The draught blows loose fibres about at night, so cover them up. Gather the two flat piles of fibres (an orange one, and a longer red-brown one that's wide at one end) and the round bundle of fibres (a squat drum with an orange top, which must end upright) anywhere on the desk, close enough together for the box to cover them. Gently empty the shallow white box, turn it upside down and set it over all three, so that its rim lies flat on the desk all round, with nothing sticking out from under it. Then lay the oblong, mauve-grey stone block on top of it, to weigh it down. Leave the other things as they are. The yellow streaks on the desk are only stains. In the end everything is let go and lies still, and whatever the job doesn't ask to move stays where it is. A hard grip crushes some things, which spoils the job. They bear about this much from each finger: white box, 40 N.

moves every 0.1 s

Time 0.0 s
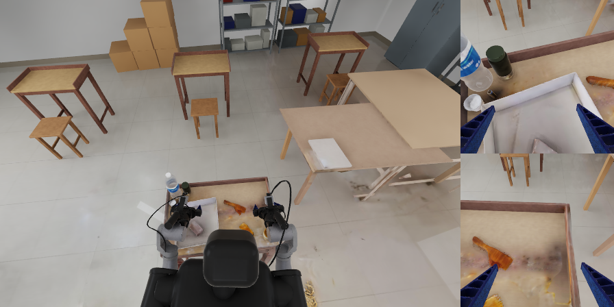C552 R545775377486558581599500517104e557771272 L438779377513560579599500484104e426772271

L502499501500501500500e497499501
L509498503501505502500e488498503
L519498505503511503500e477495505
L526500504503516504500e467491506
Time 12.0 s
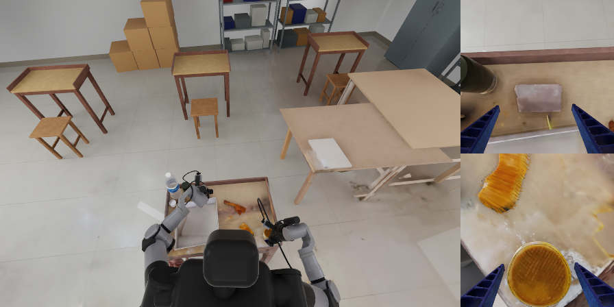C552 R553822347460588525554500584087e591756266 L447803411495581558600501508092e415744318

L501491492504499501500
L501495494
L500497494502499500494
L499497494503499501494
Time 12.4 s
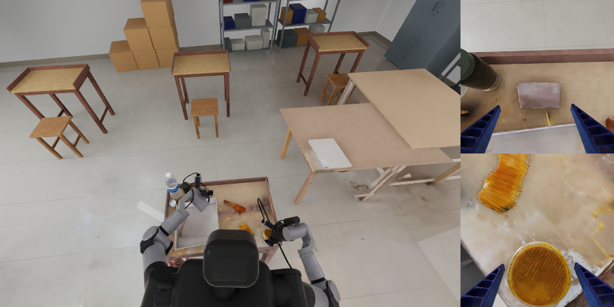C552 R553822347460588525554500584087e591756266 L448800408493578562600502509088e412745316

L500497494
L500497495502500500500
L499497495
L499498494502499501500
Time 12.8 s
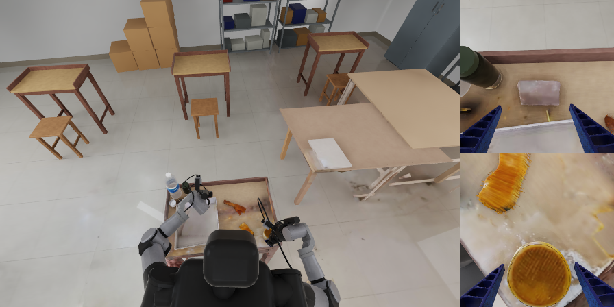C552 R553822347460588525554500584087e591756266 L448798406492576565599502510087e411746314

L500498496
L501501497
hold
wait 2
R500500500500500500492
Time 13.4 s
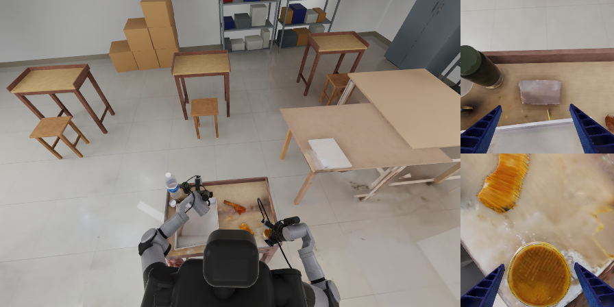C552 R553822347460588525554500584086e591756266 L448798406491575565599503510087e410747314

R500500500500500500492
R500500500500500500484
R500500500500500500484
R500500500500500500484
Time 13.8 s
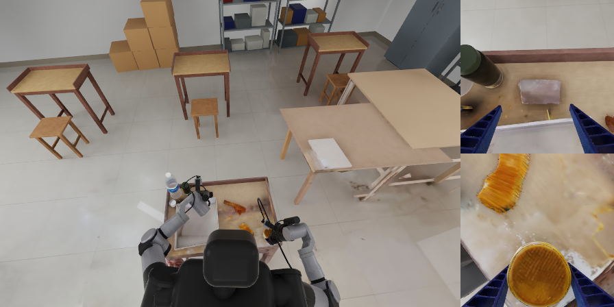C552 R553822347460588525554500584065e591756266 L448798406491575565599503510087e410747314

R500500500500500500484
R500500500500500500484
R500500500500500500484
R500500500500500500492
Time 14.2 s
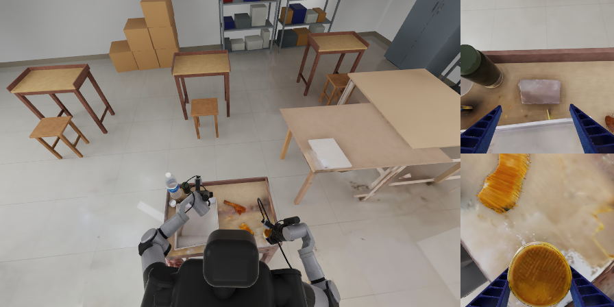C552 R553822347460588525554500584062e591756266 L448798406491575565599503510087e410747314

R500500500500500500492
R499490500500500500492
R498480500
R493477503
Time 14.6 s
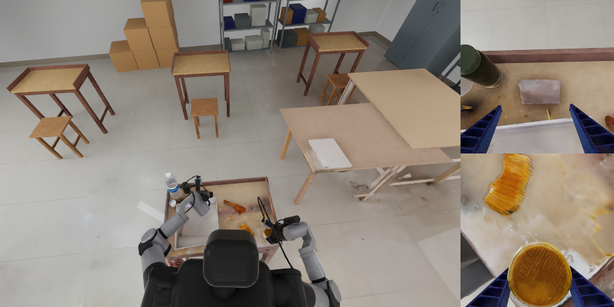C552 R552817346460588525554501584062e592756267 L448798406491575565599503510087e410747314

R487479504
R490487502
R497495501
hold
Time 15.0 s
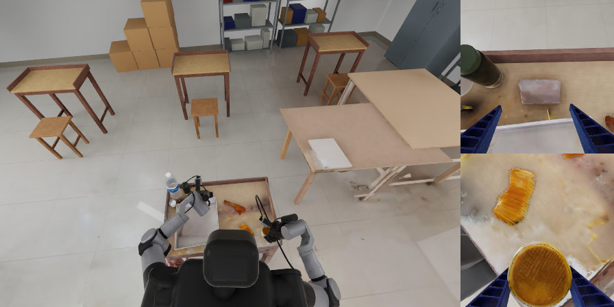C552 R549813347460588525554500584062e592756269 L448798406491575565599503510087e410747314

hold
R492496501
R484493502
R471493504
R466495505
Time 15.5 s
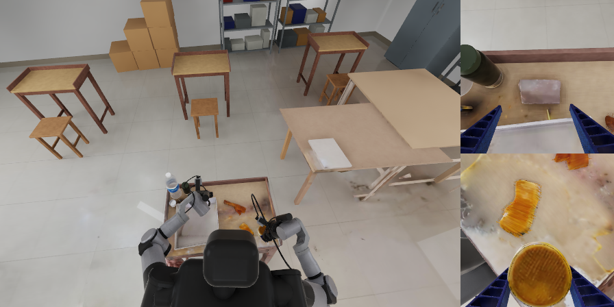C552 R542811347461588525555500584062e589757272 L448798406491575565599503510087e410747314

R464495504
R464496504
R463498505
R463498505
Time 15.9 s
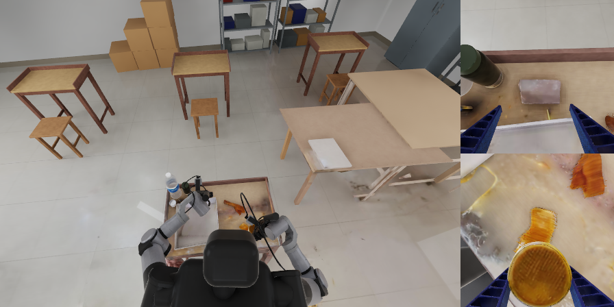C552 R529811349461588525555500584062e583761277 L448798406491575565599503510087e410747314

R463499504
R463499504
R464499503
R465502504e485502518
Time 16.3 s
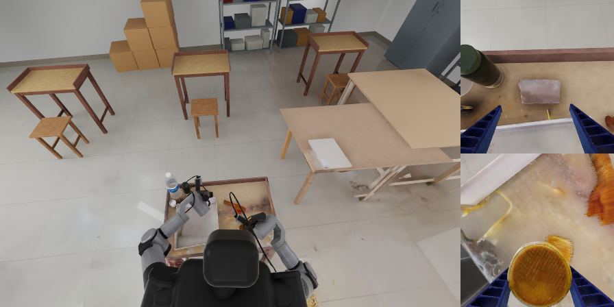C552 R515810350460588526554500584062e575764283 L448798406491575565599503510087e410747314

R465505504e485501517
R469505504
R478503502
R487509502
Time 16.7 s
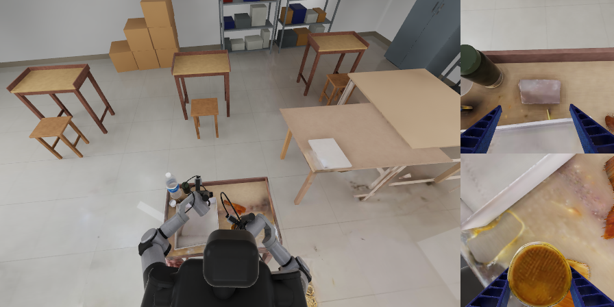C552 R503812350460588525554500584062e569765288 L448798406491575565599503510087e410747314

R491513502
R493513500
R494511500
R495509500
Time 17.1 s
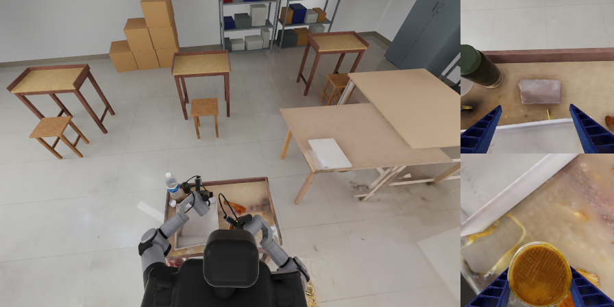C552 R500817351460588525554500584062e566766287 L448798406491575565599503510087e410747314

R496507500
R497506500
R497505500e502498503
R496505500e502498504
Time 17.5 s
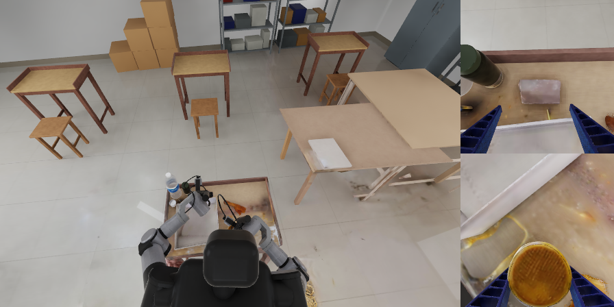C552 R498820351460588525554500584062e566766287 L448798406491575565599503510087e410747314

R498505501
R498504501
R499502501
hold
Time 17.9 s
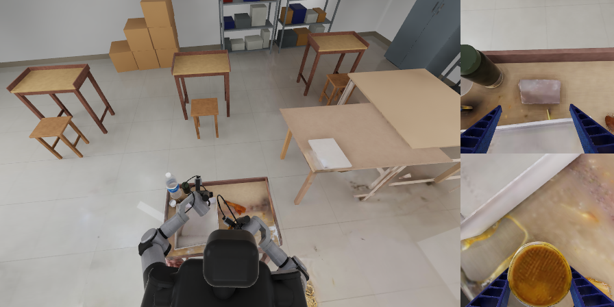C552 R498821351460588525554500584062e566765288 L448798406491575565599503510087e410747314

hold
hold
R499499501500500500520
R499499501500500500520
R500500500500500500514
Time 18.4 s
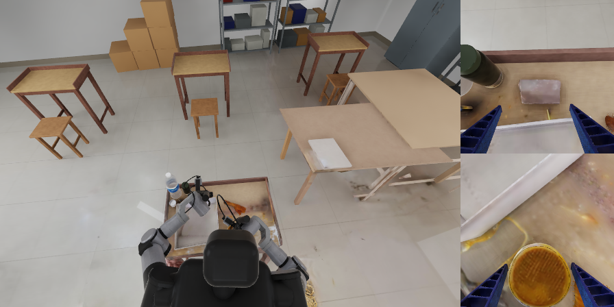C552 R497821351460588525554500584079e566765288 L448798406491575565599503510087e410747314

hold
hold
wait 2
R501492500
R501484500
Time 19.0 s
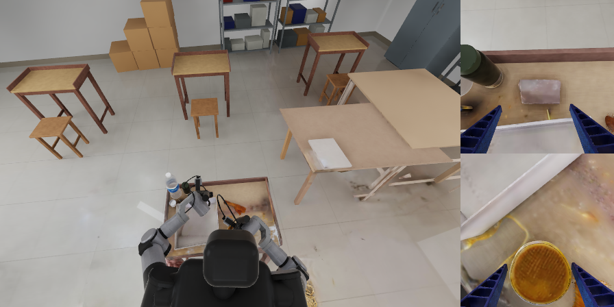C552 R498819351461588525554501584080e566765289 L448798406491575565599503510087e410747314

R500468508
R500458513502499501500
R502465525503498503493
R504479532503497504493
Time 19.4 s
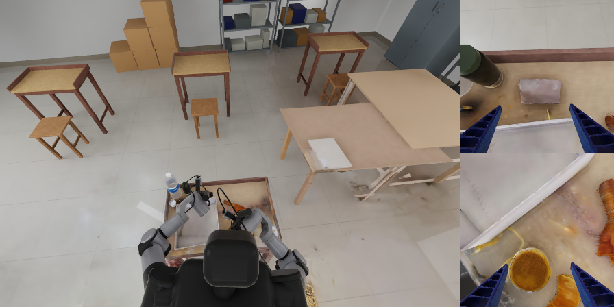C552 R497807355458587525552501585078e566763294 L448798406491575565599503510087e410747314

R506489531502499503500
R505496531502499503493
R504501534502498503494
R506503532502499503500
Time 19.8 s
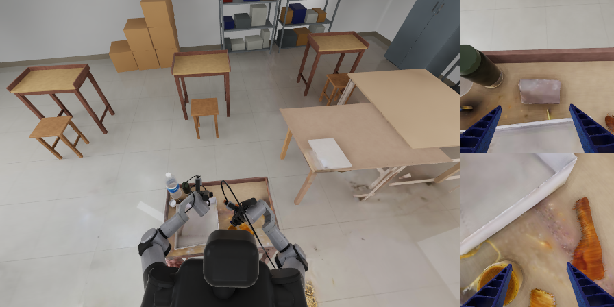C552 R499805368453584526550500587069e566759301 L448798406491575565599503510087e410747314

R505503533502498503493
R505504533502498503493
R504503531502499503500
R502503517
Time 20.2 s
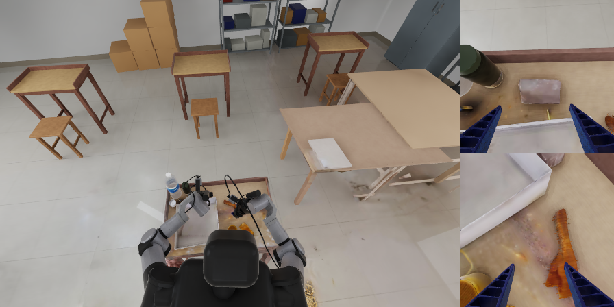C552 R501807382449582527547500588063e564755307 L448798406491575565599503510087e410747314

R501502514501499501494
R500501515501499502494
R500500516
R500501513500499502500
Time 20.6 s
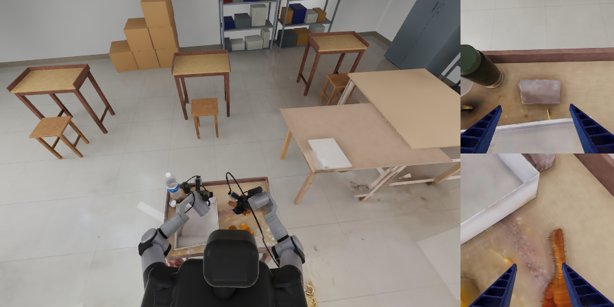C552 R501808387447580527546500589058e563753310 L448798406491575565599503510087e410747314

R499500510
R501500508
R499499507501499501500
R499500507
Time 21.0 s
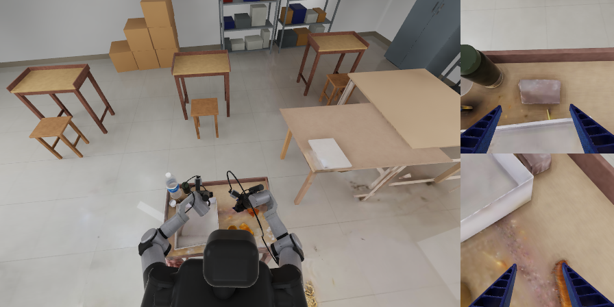C552 R502809390446580527545500589058e562752312 L448798406491575565599503510087e410747314

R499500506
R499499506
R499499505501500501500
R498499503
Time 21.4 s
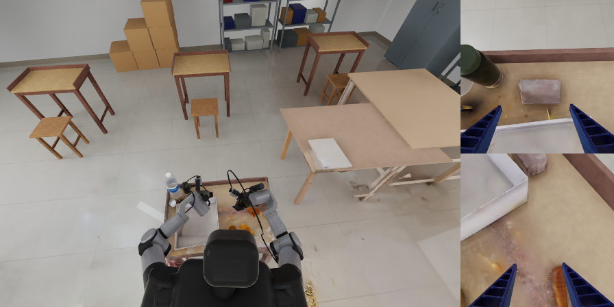C552 R502809393446579528545500589058e561751313 L448798406491575565599503510087e410747314

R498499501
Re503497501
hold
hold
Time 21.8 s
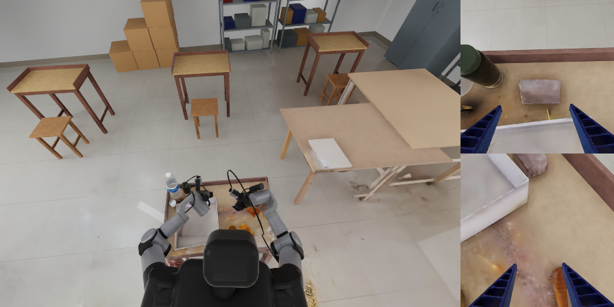C552 R502809393445579528545500589058e561750313 L448798406491575565599503510087e410747314

hold
hold
hold
R508501498
R517502497500499500500
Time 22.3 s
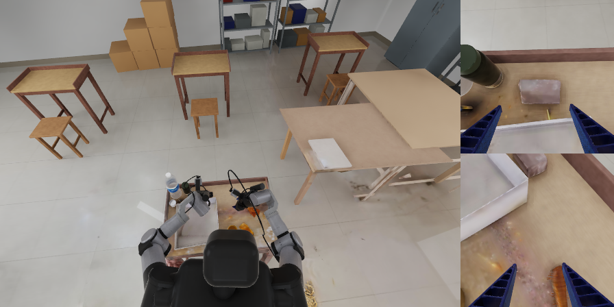C552 R503809392445579528545500589058e563750313 L448798406491575565599503510087e410747314

R529505495500497500500
R534505494
R537507493499498500500
R527513494
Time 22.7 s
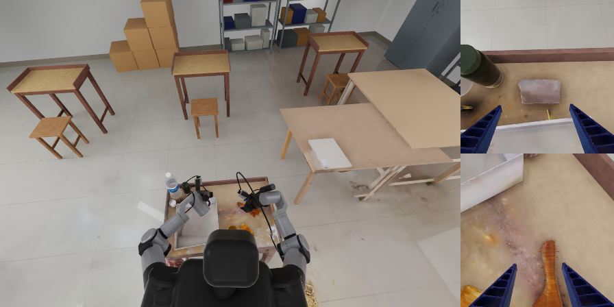C552 R516811391444579525541500591058e569750310 L448798406491575565599503510087e410747314

R521519496
R515519496
R510512498500500500500
R505510499e505496501
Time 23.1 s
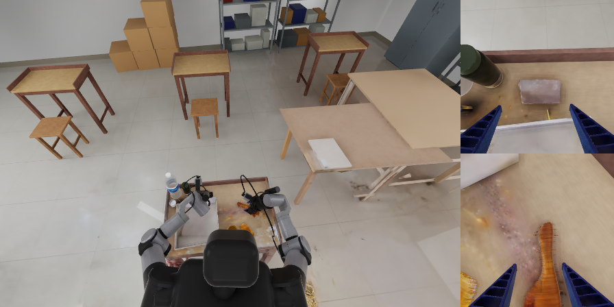C552 R521817390443578525541500591058e570751309 L448798406491575565599503510087e410747314

R502511500e504496502
R502512499
R500509500
R499507500
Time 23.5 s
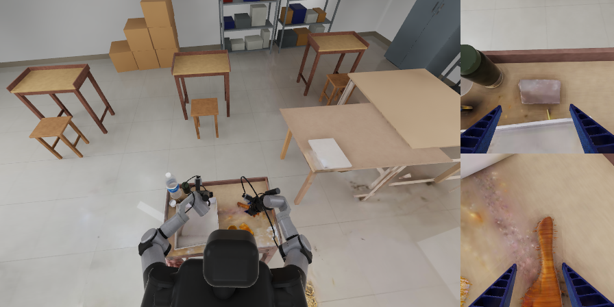C552 R521821390444579525541500591058e571750310 L448798406491575565599503510087e410747314

R499506500
R499506500
R499506500e503496503
R499505499e504495503
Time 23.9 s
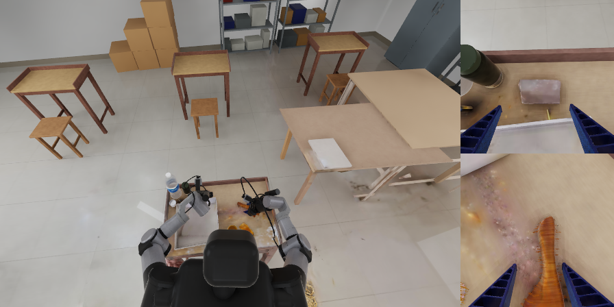C552 R521823390443578525541500591058e570750310 L448798406491575565599503510087e410747314

R503504499
hold
hold
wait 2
R500500501500500500494
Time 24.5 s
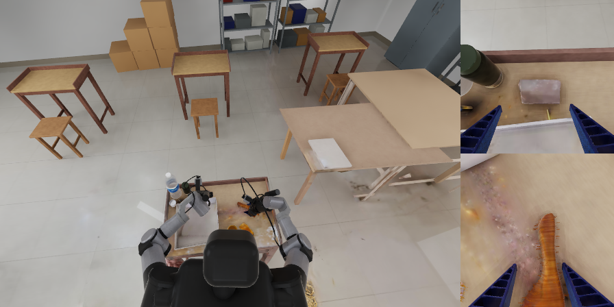C552 R521824390443579525541500591056e571749310 L448798406491575565599503510087e410747314

R500500500500500500494
R500500500500500500488
R500500500500500500488
R500500500500500500488
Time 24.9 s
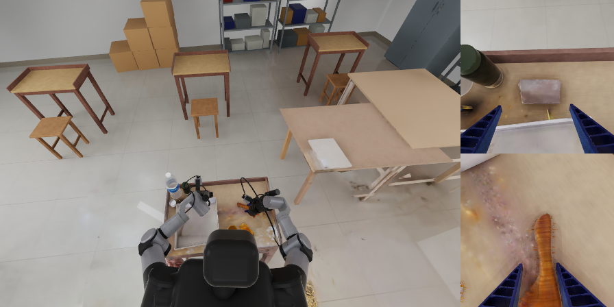C552 R521824390443579525540500591041e571749310 L448798406491575565599503510086e410747314

R500500500500500500488
R500500500500500500488
R500500500500500500488
R500500500500500500488
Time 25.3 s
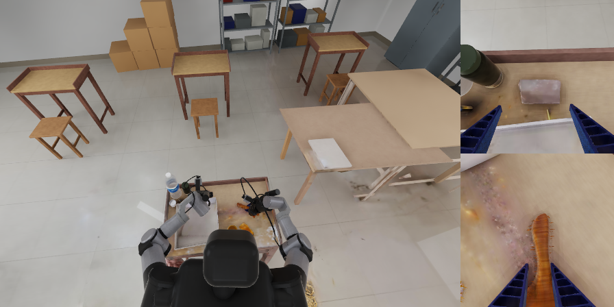C552 R521824390443579525540500591028e571749310 L448798406491575565599503510086e410747314

R500500500500500500488
R500500500500500500488
R500500500500500500494
R500500500500500500494
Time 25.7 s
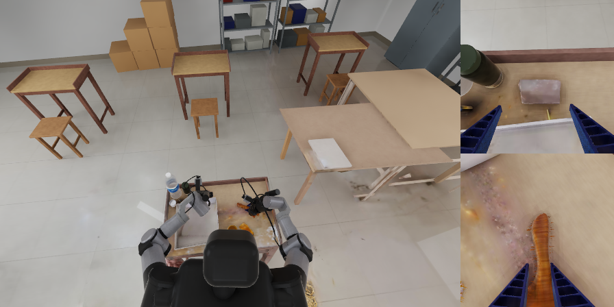C552 R521824390443579525540500591028e571749310 L448798406491575565599503510086e410747314

R496496498500498500494
R492492497500497500504
R482491496500495500500
R478492495500494500500
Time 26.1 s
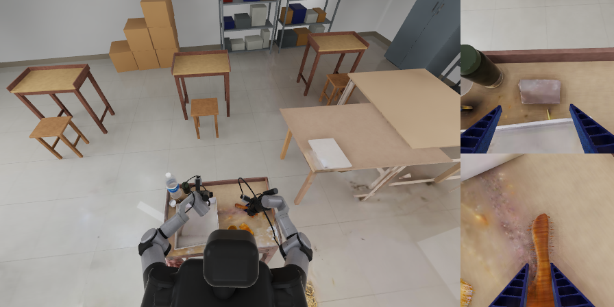C552 R517822388442579522536500593028e571749311 L448798406491575565599503510086e410747314

R477494494500495500500
R487497497
R489501497500497500500e500496504
R490504497500497500500e499496505
